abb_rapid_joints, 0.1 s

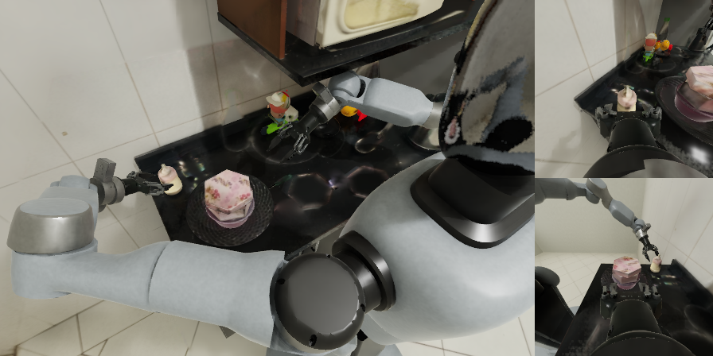R joints -14 43 -26 96 38 -24 -62, 449 -11 193, -3 85 -52, 100 3 0, 64. L joints 154 39 -71 -52 -88 -13 53, 643 315 80, 39 -68 -62, -87 -50 1, 88. Camera -54 318 811, 55 -33 -77, -52 -86 0
T_ROB_R: MoveAbsJ [-13.9,42.8,-26.0,95.9,37.6,-23.9,-61.8], vmax, fine, tool0;
T_ROB_R: g_MoveTo 63.8;
T_ROB_L: MoveAbsJ [154.1,38.6,-70.8,-52.5,-87.5,-12.5,53.1], vmax, fine, tool0;
T_ROB_L: g_MoveTo 88.4;

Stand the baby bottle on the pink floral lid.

T_ROB_R: g_MoveTo 62.8;
T_ROB_L: MoveAbsJ [157.1,41.5,-71.7,-50.3,-88.8,-13.1,51.6], vmax, fine, tool0;
T_ROB_L: g_MoveTo 89.5;
